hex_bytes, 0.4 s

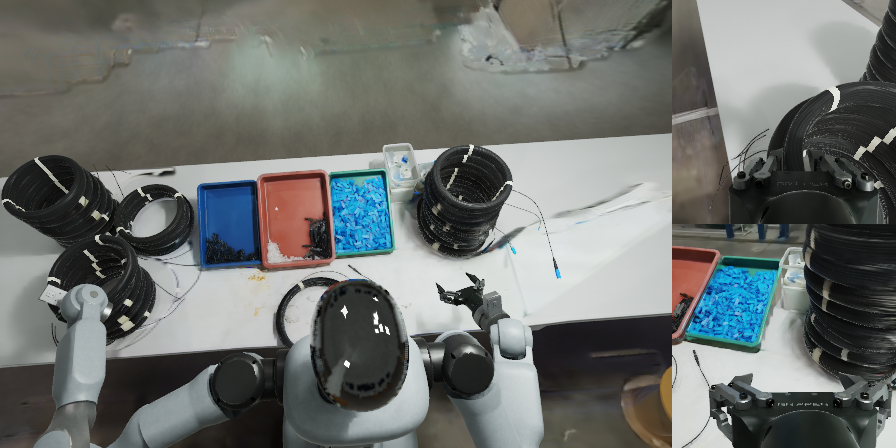R 345 1185 448, -26 58 78, 95 0 32, 102. L -820 1135 347, -67 71 22, 30 -1 95, 30. Camera 1371, -1 88 48, 100 2 0

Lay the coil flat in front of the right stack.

7FC8047FD8027F97F90009739045CB68C80171AFFF
